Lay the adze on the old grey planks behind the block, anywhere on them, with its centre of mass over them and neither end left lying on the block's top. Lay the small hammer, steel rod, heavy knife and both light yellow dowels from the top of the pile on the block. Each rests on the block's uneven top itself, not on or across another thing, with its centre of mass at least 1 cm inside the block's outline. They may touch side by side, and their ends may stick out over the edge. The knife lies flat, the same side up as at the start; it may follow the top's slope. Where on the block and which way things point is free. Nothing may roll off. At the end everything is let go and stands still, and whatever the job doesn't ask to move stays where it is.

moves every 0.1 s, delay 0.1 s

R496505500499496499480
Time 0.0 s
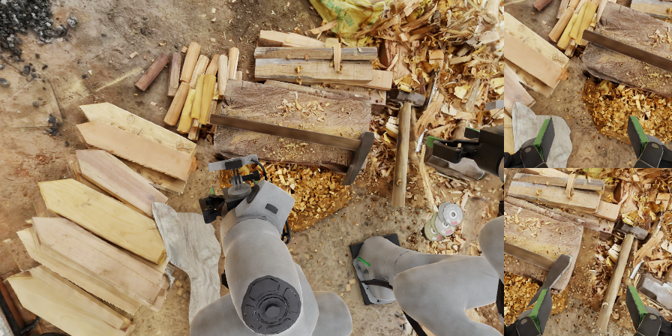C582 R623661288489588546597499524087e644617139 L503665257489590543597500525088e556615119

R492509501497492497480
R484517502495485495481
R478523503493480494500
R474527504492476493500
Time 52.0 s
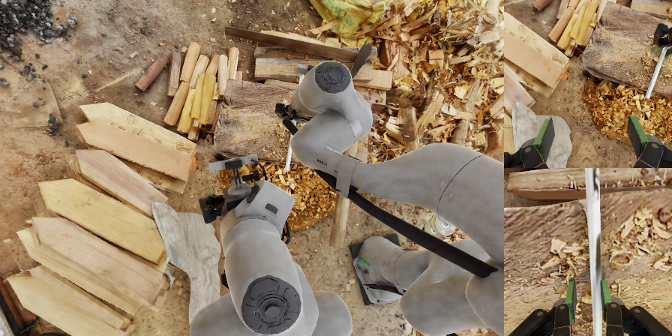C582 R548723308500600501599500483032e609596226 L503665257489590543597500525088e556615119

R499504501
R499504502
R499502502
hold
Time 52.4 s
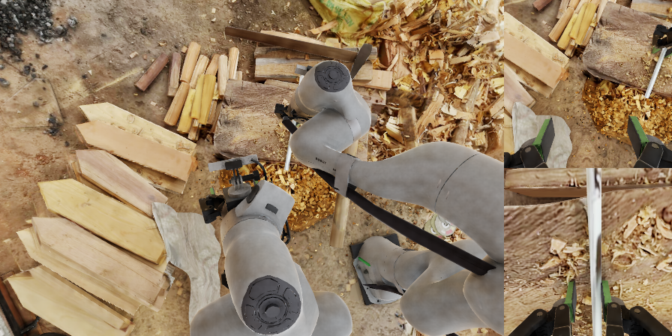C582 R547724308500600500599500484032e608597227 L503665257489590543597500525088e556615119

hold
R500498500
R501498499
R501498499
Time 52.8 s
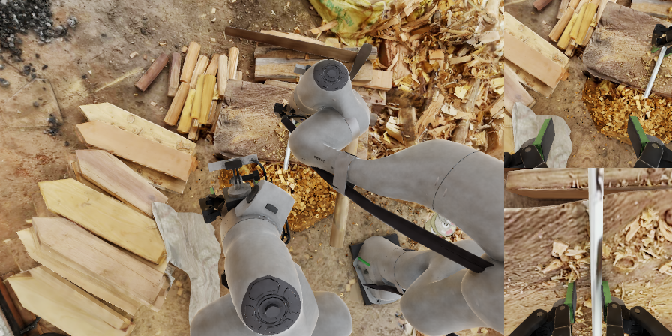C582 R547724309500600500599500484032e608597228 L503665257489590543597500525088e556615119

R501498499
R501498499
R501498499
R502499499
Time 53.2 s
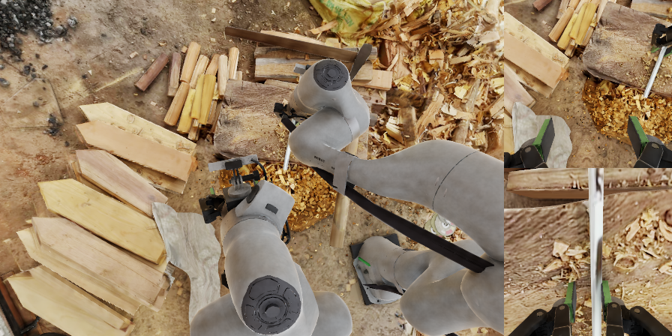C582 R547724309499600500599500484032e608597228 L503665257489590543597500525088e556615119

R502499499
R502499499
R501499499
R501499499
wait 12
R501488499
R501475499
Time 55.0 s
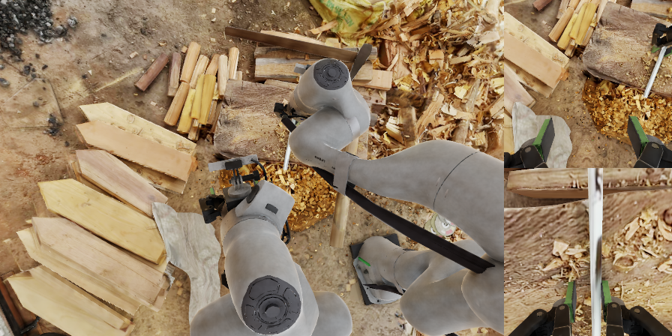C582 R547724309500600499599500484032e609597227 L503665257489590543597500525088e556615119

R504454498
R507436498
R519441494501500500540
R530453490501501500540
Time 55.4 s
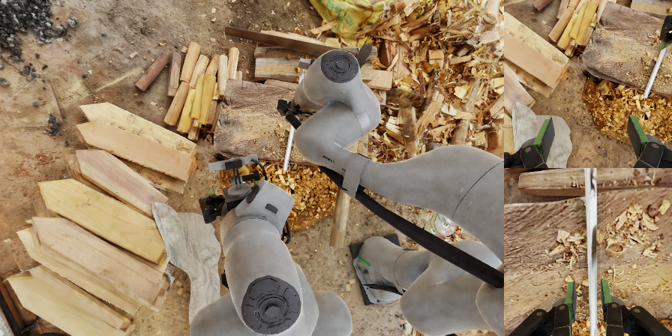C582 R548712308499600498599500484032e613594222 L503665257489590543597500525088e556615119

R539468486501501500540
R532485488501501499535
R535496486501500499521
R538502484501500499509
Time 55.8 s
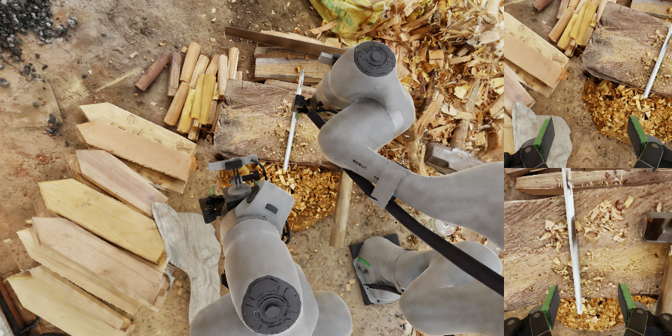C582 R557700305498600498598501482076e621590214 L503665257489590543597500525088e556615119

R545504482
R539503486
R540500485503501499500
R541499484504501499500
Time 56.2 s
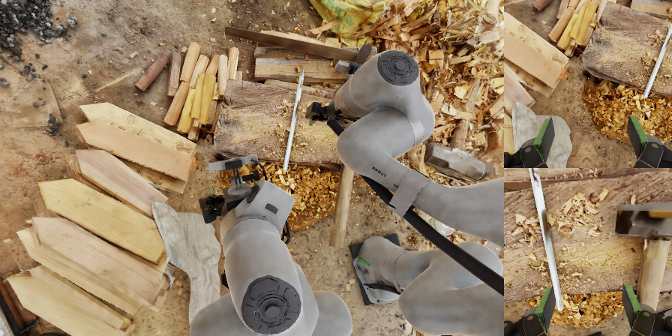C582 R567701300499600496598501481080e627589208 L503665257489590543597500525088e556615119

R545500483504501499500
R537500487504500499500
R539500487504500500500
R540500486504500500500
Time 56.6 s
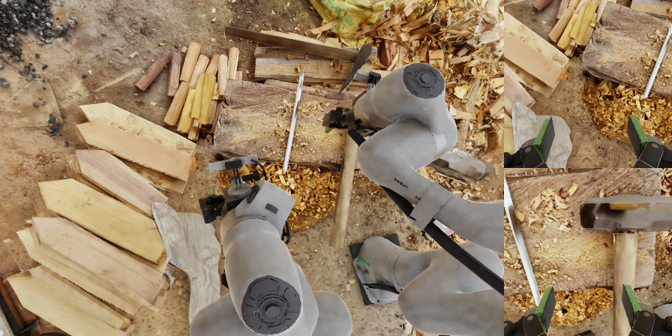C582 R579701295499600496598500480080e633589200 L503665257489590543597500525088e556615119

R544500485504500499500
R537500488504500499500
R538499487504500500500
R539499485503500500500
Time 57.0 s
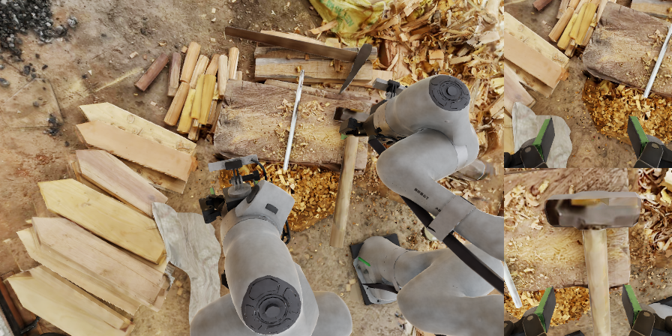C582 R590701291499600497598500479080e638589193 L503665257489590543597500525088e556615119

R544499483
R537499486
R538498485
R540498484503500499500
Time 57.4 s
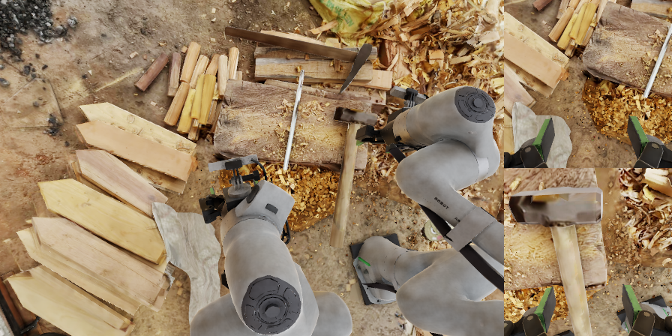C582 R601701287499600497598501478080e643591185 L503665257489590543597500525088e556615119

R545498482503501499500
R537498485
R538498484
R539498483
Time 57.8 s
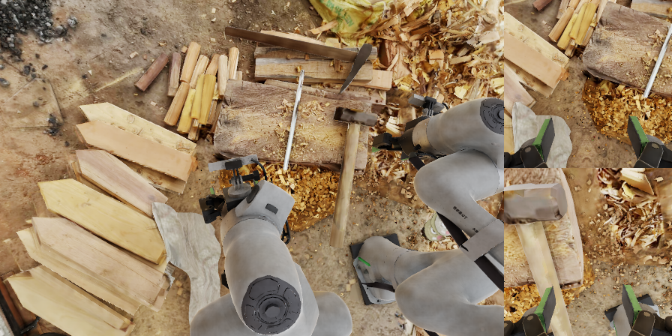C582 R612701282499600497597501477080e646594177 L503665257489590543597500525088e556615119

R544499482503500499500
R536499486
R536500485
R538501484503501499500
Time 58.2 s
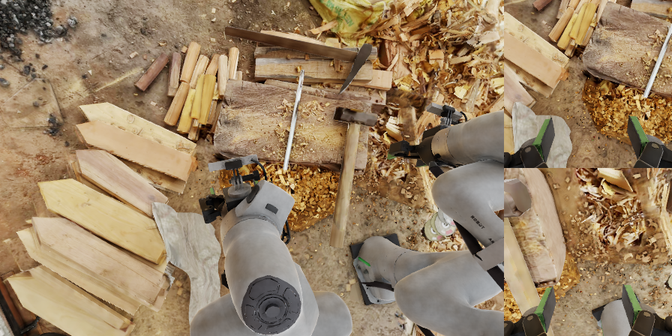C582 R624702278499600497597500476080e648597168 L503665257489590543597500525088e556615119

R543502482
R536501486
R536501485
R538502485503500500500
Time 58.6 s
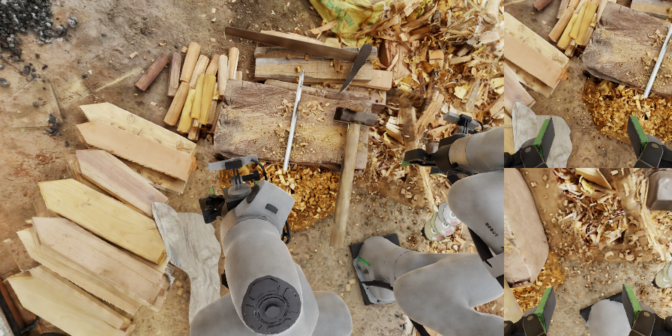C582 R635703273499600497597500475080e648601161 L503665257489590543597500525088e556615119

R543503483
R535502486
R536503486503501499500
R537504485
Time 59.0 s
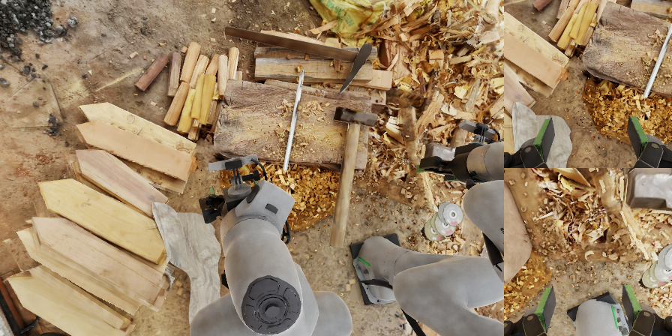C582 R646704268498600498597501474080e646604155 L503665257489590543597500525088e556615119

R542505483e497515480
R534504486502501499500e500513483
R535505486
R536505486
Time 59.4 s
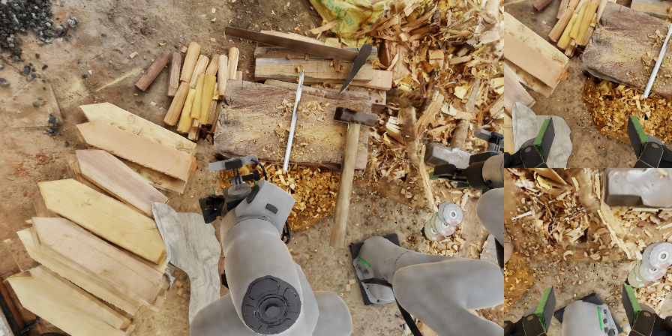C582 R657706264499600498596501472080e644606151 L503665257489590543597500525088e556615119

R542507483
R535506486502501499500
R536506487503501499500
R538507487503501498500
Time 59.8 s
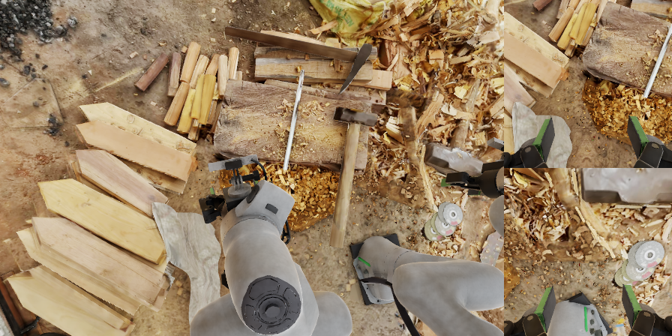C582 R667708259498600497596501472080e642607149 L503665257489590543597500525088e556615119

R544508487503501498500
R537506492503501498500
R540507492503501498500
R544509491502501497500e506495506
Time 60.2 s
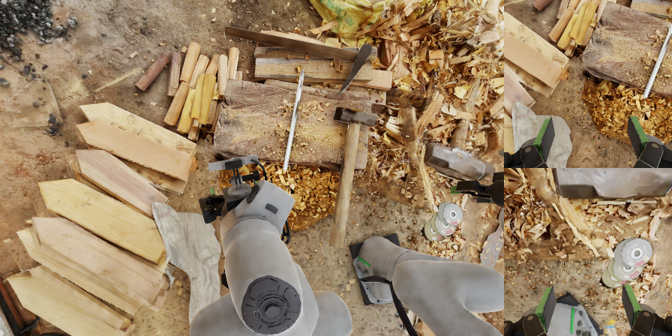C582 R677711254497600498595502470080e640608148 L503665257489590543597500525088e556615119

R550512489501501497500e509492511
R543511492
R545512491
R549514489500501497500
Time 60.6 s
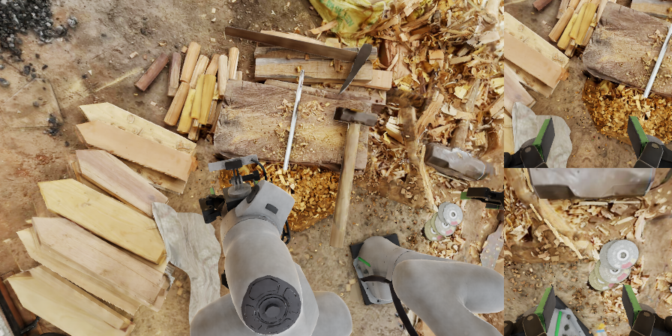C582 R686714250496600500595504470080e641609147 L503665257489590543597500525088e556615119

R554516486500501496500
R547514488499501496500
R547514487499502496500
R549515486498501496500
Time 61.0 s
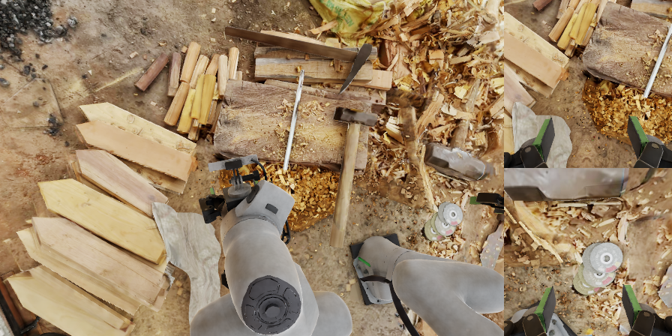C582 R697717246496600501595504468080e643606151 L503665257489590543597500525088e556615119

R554517484498501496500
R546514487498501496500
R548514488498501496500
R549514489498500496500
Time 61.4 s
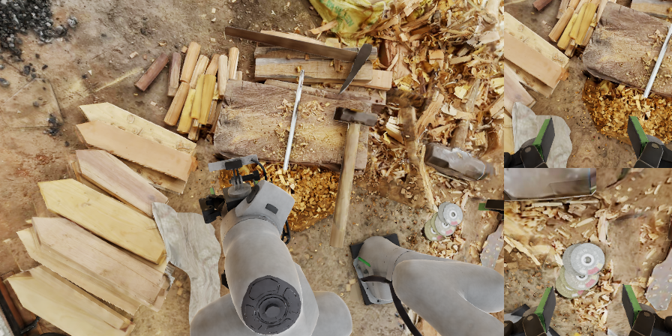C582 R707722241495600502594505466080e645604155 L503665257489590543597500525088e556615119

R554516487498500495500
R547513489497500495500
R549513487497500495500
R551513486497500495500
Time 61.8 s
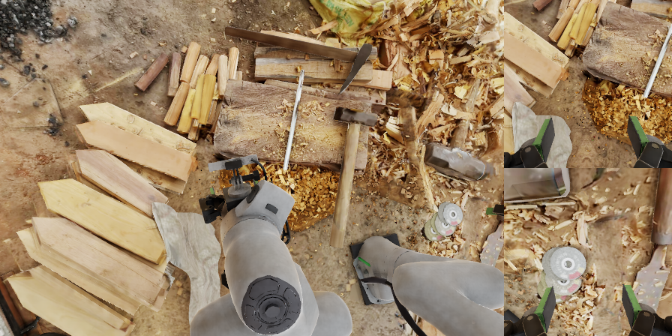C582 R717726238495600502594506466080e651602160 L503665257489590543597500525088e556615119

R556514484497501495500
R548510486497501495500
R548509487497501495500
R546507489497500495500
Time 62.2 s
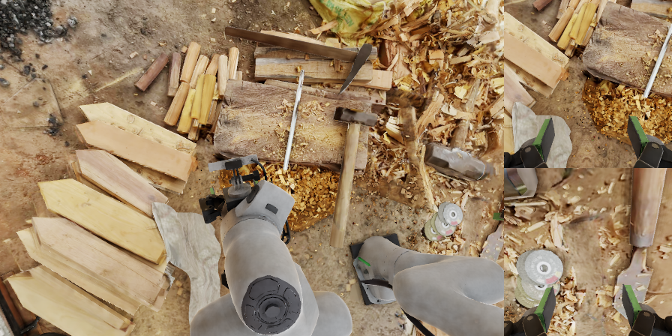C582 R728731233495600502593505465080e657602165 L503665257489590543597500525088e556615119

R545507489498500496500
R542505490498500496500
R539502492498501495500
R531499495499500495500
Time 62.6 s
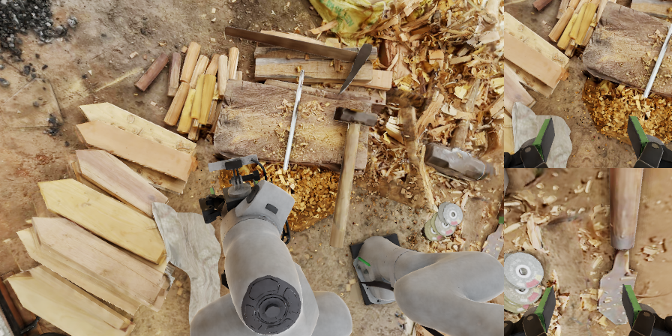C582 R736734230495600501593505464080e663603167 L503665257489590543597500525088e556615119

R528498496499500495500
R527498497499500495500
R527499497499500495500
R527499497499499495500
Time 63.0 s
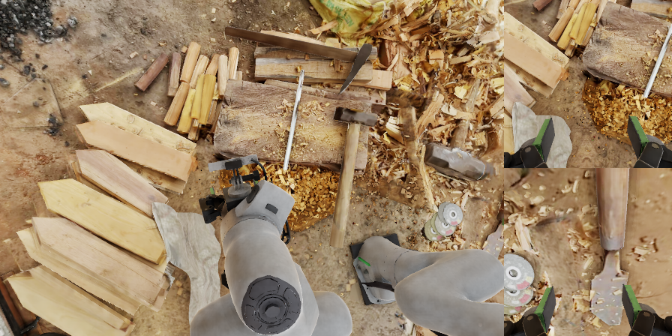C582 R739735229495600500593505463080e665603168 L503665257489590543597500525088e556615119

R527499498500499495500
R527499498500499495500
R526498498500499495500
R524498500500499495500
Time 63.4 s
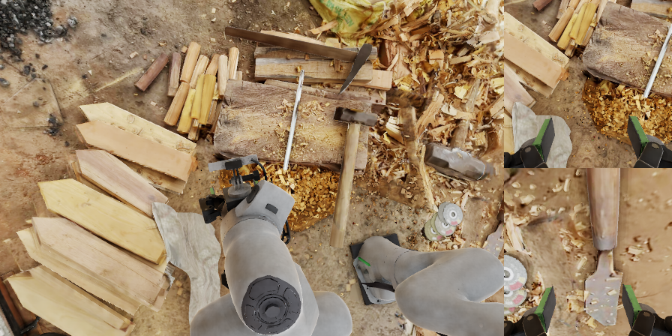C582 R742736227495600499593504463080e667604169 L503665257489590543597500525088e556615119

R521497502501499495500
R519497503501499496500
R519497503501499496500
R519497504501499496500
R519497504501500496500
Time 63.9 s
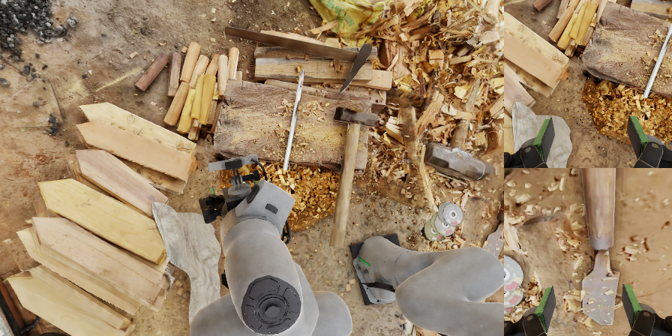C582 R743736226496600499593503463080e667604169 L503665257489590543597500525088e556615119

R516497504501500496500
R511498503501501497500
R505499502
hold
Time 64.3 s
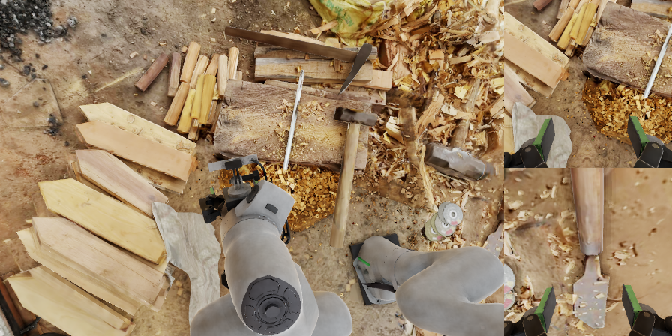C582 R747736227499600500593501464080e669605168 L503665257489590543597500525088e556615119

hold
hold
hold
hold
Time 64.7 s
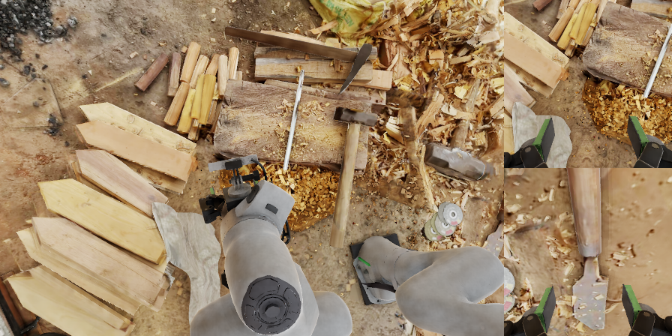C582 R748736228499600500593501463080e669606168 L503665257489590543597500525088e556615119

R501512499500501500500
R503524498500503500500
R503534499500503500500
R502537501500503501500
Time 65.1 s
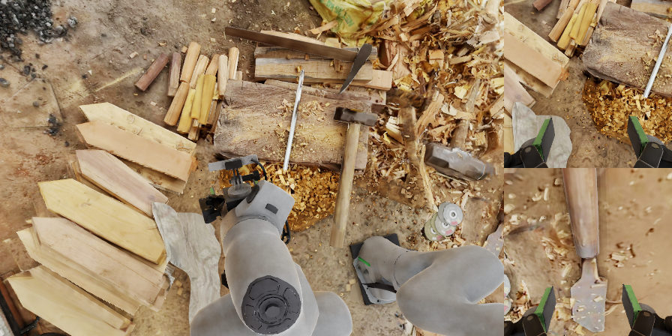C582 R748739227500600499592499461080e671607168 L503665257489590543597500525088e556615119

R503529502
R504524503
R506519501
R507516500
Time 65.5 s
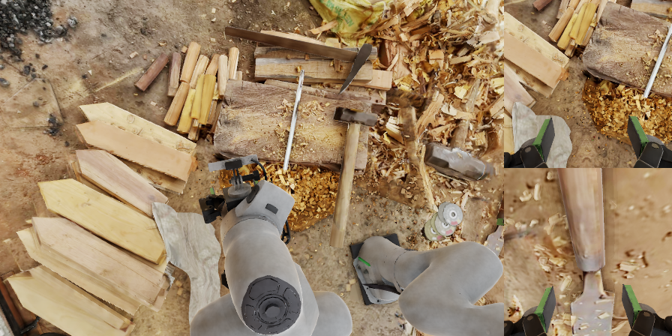C582 R747749227499600499592500460080e677611168 L503665257489590543597500525088e556615119

R506512499
R506509499
R507508499
R507506498
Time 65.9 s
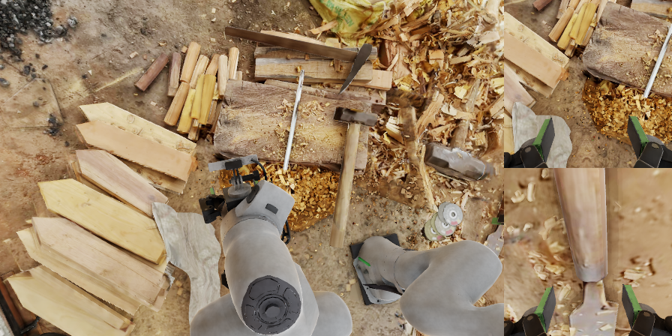C582 R747753228498600499592501460080e680614167 L503665257489590543597500525088e556615119

R507506498
R506507499
R506507499
R506504499
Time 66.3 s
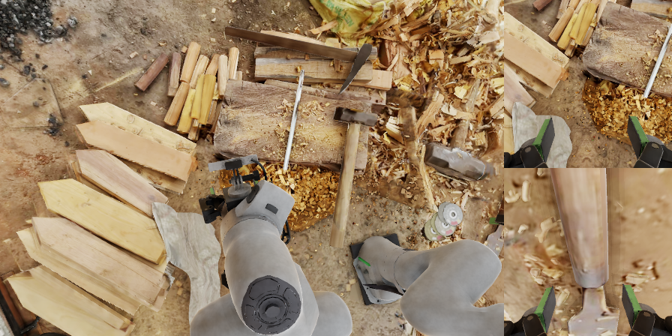C582 R747756227499600499592501460080e682616167 L503665257489590543597500525088e556615119

R507501499
R508499498
R508498497
R507497497
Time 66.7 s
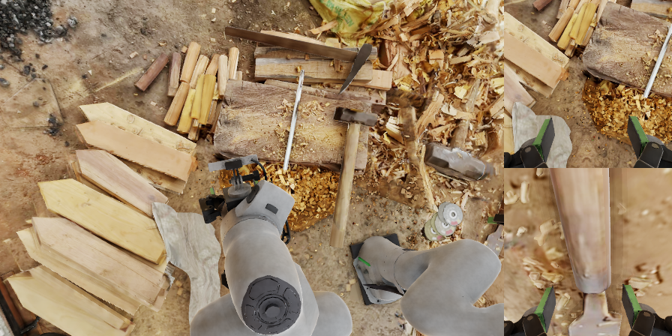C582 R747757228498600499592501460080e683617167 L503665257489590543597500525088e556615119

R507497497
R505498498
R503499498
hold
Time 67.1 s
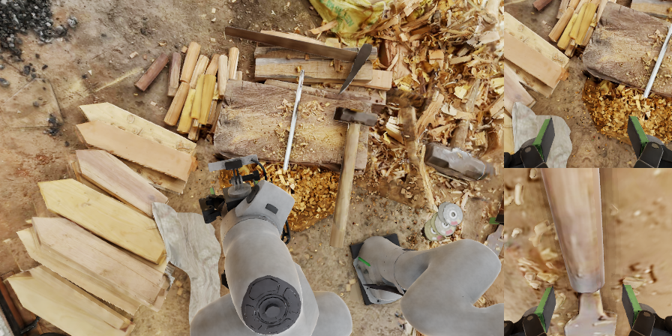C582 R749757227499600499591501459080e683617167 L503665257489590543597500525088e556615119

hold
hold
hold
R500499500500499500460
R500499500500500500460
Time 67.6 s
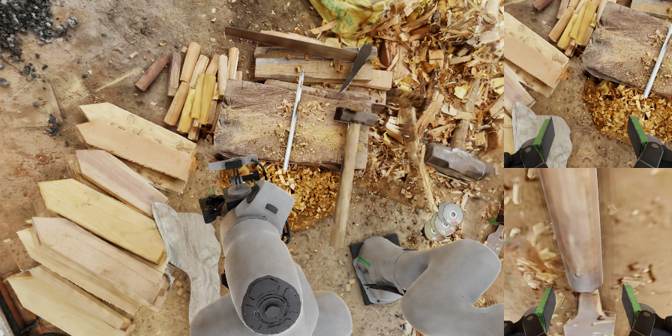C582 R749757227499600499591501459080e683617167 L503665257489590543597500525088e556615119

R500499500500500500460
R500499500500500500460
R500499500500500500460
R500499500500500500460
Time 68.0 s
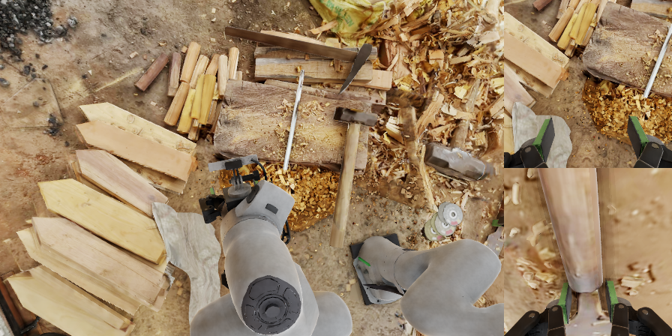C582 R749757227499600499591500459044e683617167 L503665257489590543597500525088e556615119

R500499500500500500460
R500499500500500500460
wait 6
R500492500
R500485500
R500472500
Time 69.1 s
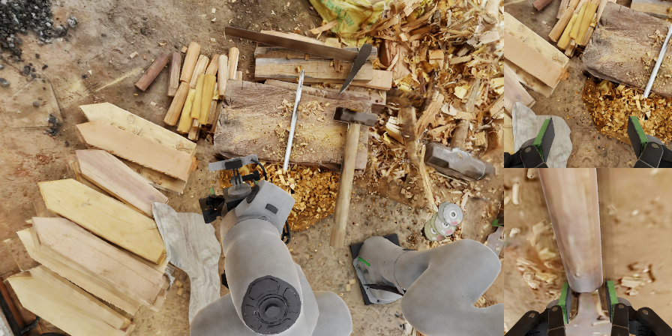C582 R749757227499600500591500459044e682616167 L503665257489590543597500525088e556615119

R499460498
R497456494
R494456490
R490470490497500502490
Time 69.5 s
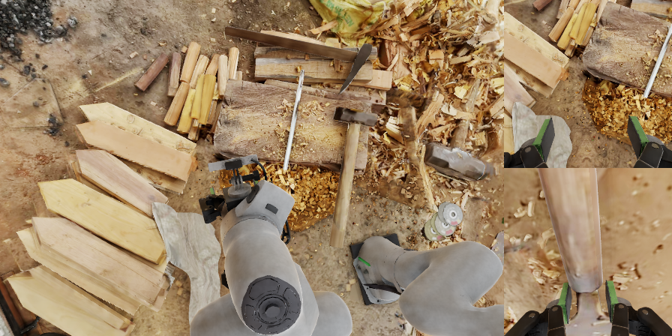C582 R752748230501600503591500459044e679614166 L503665257489590543597500525088e556615119

R487483491497500502490
R486493492497500503490
R486497494498500503490
R488497495498500503490
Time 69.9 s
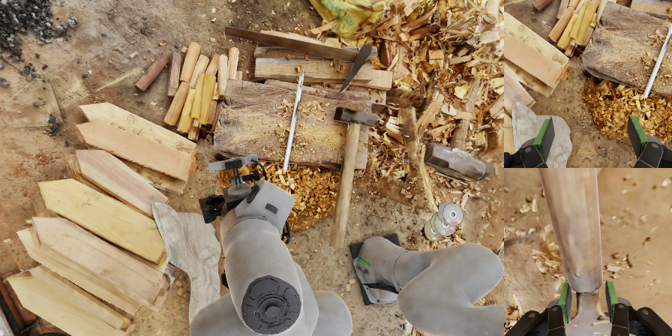C582 R752743229502600501591499460044e675611166 L503665257489590543597500525088e556615119

R490496495498500503490
R492496494
R495496495
R497497497
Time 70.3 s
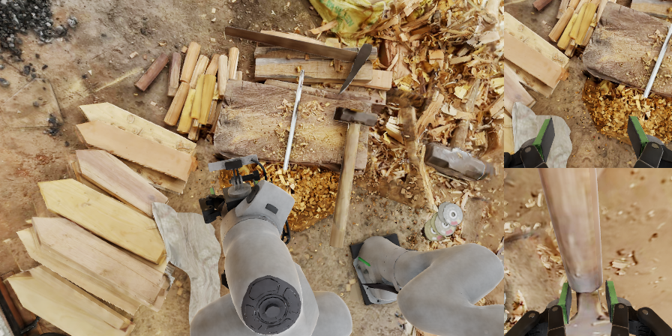C582 R749742228499600501591501460044e674610167 L503665257489590543597500525088e556615119

R499498499
hold
hold
hold
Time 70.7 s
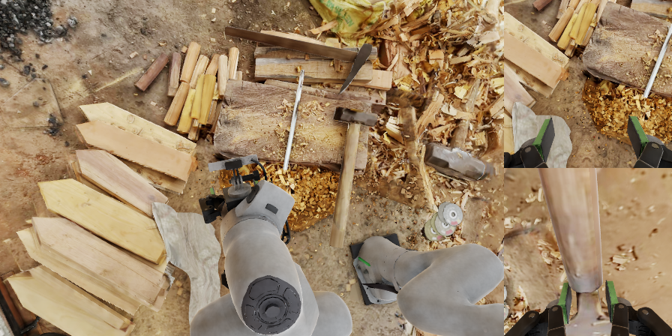C582 R749741227499600499592500460044e673608168 L503665257489590543597500525088e556615119

hold
R492496509
R483491517
R474485524501499500490
R468481526499499499490
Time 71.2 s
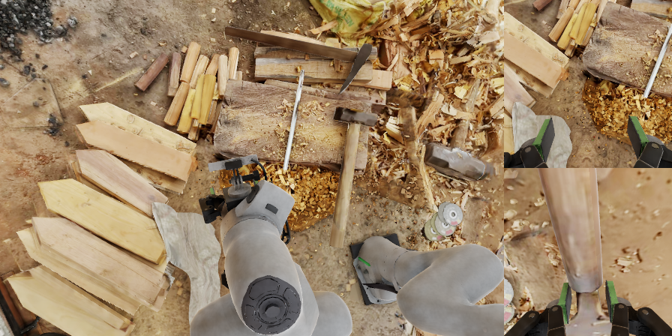C582 R746740230498600501592502460044e672607168 L503665257489590543597500525088e556615119

R466480525498499498490
R474486516497500498490
R474486516497501498490
R474485518
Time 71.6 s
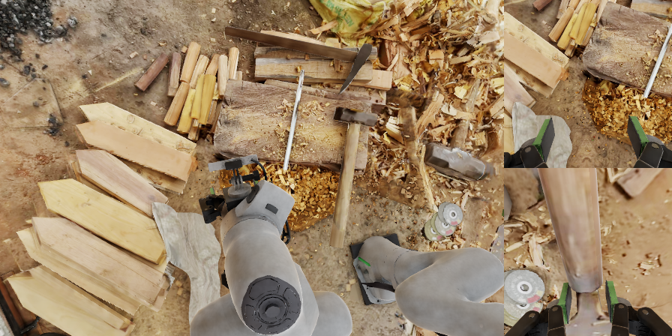C582 R737734238499600500593501464044e666603170 L503665257489590543597500525088e556615119

R471482524499501499490
R477485520
R476485521
R476484523501502499490
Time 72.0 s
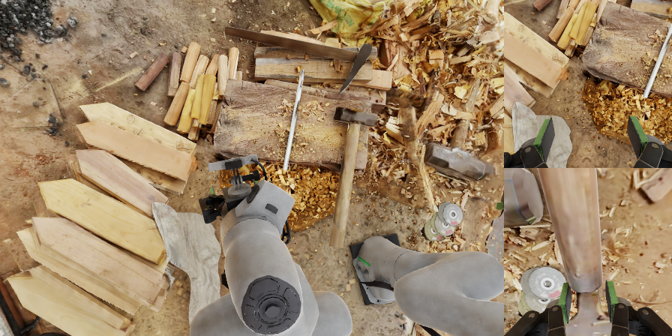C582 R728730244499600498594500466044e660599173 L503665257489590543597500525088e556615119

R472481527501501499490
R477483524
R475482526503501499490
R474480527503502499490
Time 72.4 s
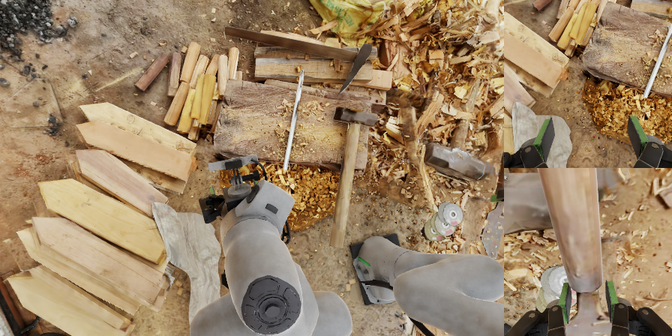C582 R719726250500600496594498467044e657598174 L503665257489590543597500525088e556615119

R469478530504502500490
R474479527505502500490
R472478528506501500490
R470477528506501501490
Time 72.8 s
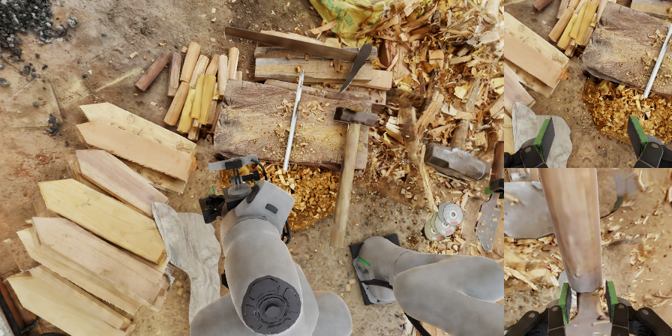C582 R711722257502600494595496469044e654597174 L503665257489590543597500525088e556615119

R465475531506501501490
R470478527506501501490
R469478527506501500490
R467478527506501501490
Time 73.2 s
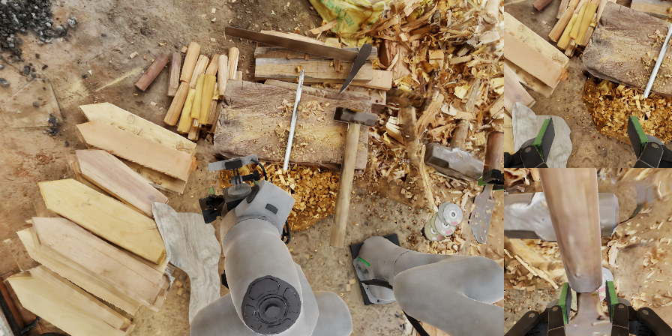C582 R702718263502600494595496470044e653597173 L503665257489590543597500525088e556615119

R462476530505501501490
R468478527505501501490
R466478528505501501490
R464478529505501501490
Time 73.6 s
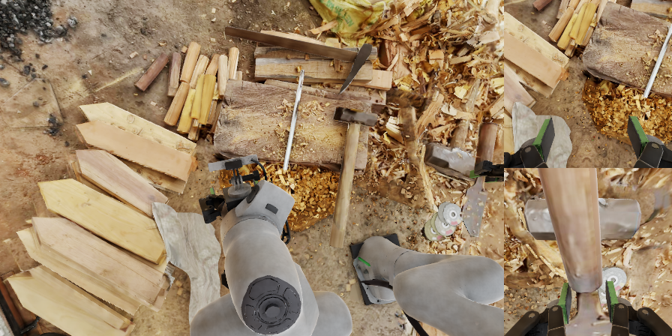C582 R692715269502600495596496472044e653597172 L503665257489590543597500525088e556615119

R460477530505501501490
R466479526505501501490
R464479526505501501490
R462479525505501501490
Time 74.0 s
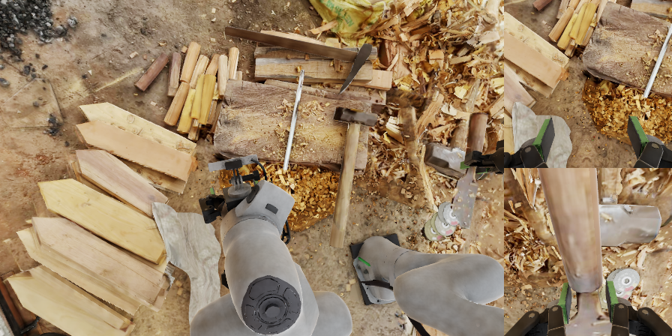C582 R682712275503600495596496473044e653596174 L503665257489590543597500525088e556615119

R458478527505501501490
R465480523505501501490
R464480523505501501490
R462480523505501501490
